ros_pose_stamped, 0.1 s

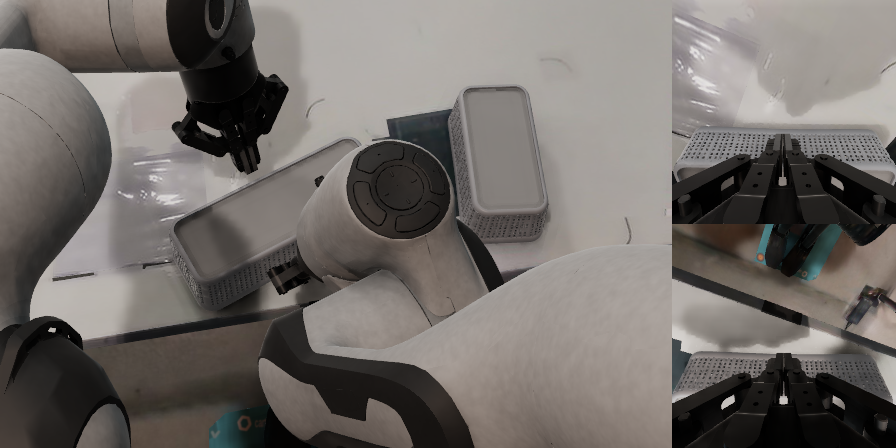R 552 1 61, 30 16 -94, -48 88 0, 1. L 681 73 68, -22 -12 -97, 48 -88 0, 1. Camera 170 6 863, 47 -3 -88, -6 -100 0
right_pose: {position: {x: 0.5524, y: 0.0010, z: 0.0612}, orientation: {x: -0.243, y: 0.955, z: 0.044, w: 0.166}}
right_gripper: {position: 0.0014}
left_pose: {position: {x: 0.6814, y: 0.0728, z: 0.0682}, orientation: {x: 0.961, y: 0.244, z: -0.122, w: 0.032}}
left_gripper: {position: 0.0012}

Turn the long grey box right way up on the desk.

right_pose: {position: {x: 0.5650, y: 0.0070, z: 0.0519}, orientation: {x: -0.248, y: 0.953, z: 0.042, w: 0.168}}
right_gripper: {position: 0.0004}
left_pose: {position: {x: 0.6774, y: 0.0630, z: 0.0531}, orientation: {x: 0.961, y: 0.247, z: -0.117, w: 0.032}}
left_gripper: {position: 0.0002}
